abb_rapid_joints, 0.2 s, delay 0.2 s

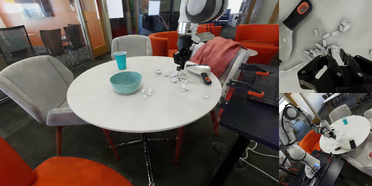R joints -4 24 4 -143 6 169 0, 462 5 87, 1 4 -100, 13 99 5, 29. Camera 175 616 347, 60 -59 -54, -73 -68 -6
MoveAbsJ [-3.9,24.2,4.1,-143.2,6.1,168.8,0.2], vmax, fine, tool0;
g_MoveTo 28.7;

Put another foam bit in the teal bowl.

MoveAbsJ [-8.6,21.9,2.6,-149.9,0.7,172.6,-10.1], vmax, fine, tool0;
g_MoveTo 28.8;
